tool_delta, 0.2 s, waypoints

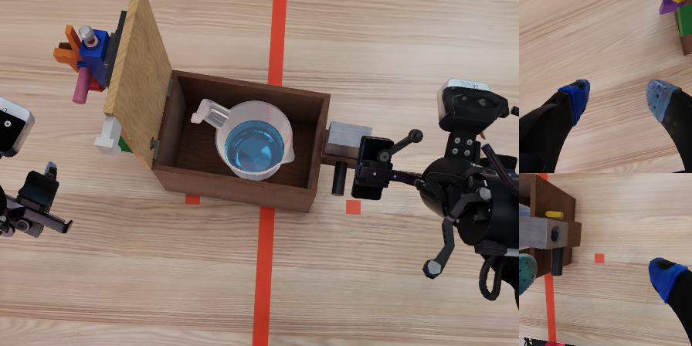R 162 654 176, -15 88 45, 98 20 -8, 94. L -248 633 171, 10 81 58, 91 17 -38, 48. Camera 819, 0 97 24, 100 0 0

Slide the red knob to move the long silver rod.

R500501500500500499501 L517507511513526537501
